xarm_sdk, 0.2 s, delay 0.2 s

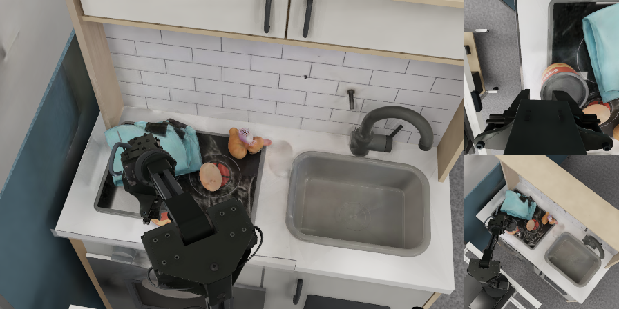R 219 135 144, 0 1 -100, 100 -5 0, 28. Camera -196 -37 951, 54 7 -84, 12 -99 0
arm.set_servo_cartesian([219.1, 134.9, 143.8, -179.9, -0.6, 87.3])
arm.set_gripper_position(490)

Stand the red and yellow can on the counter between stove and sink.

arm.set_servo_cartesian([218.5, 132.4, 128.6, -179.6, -0.3, 87.1])
arm.set_gripper_position(0)
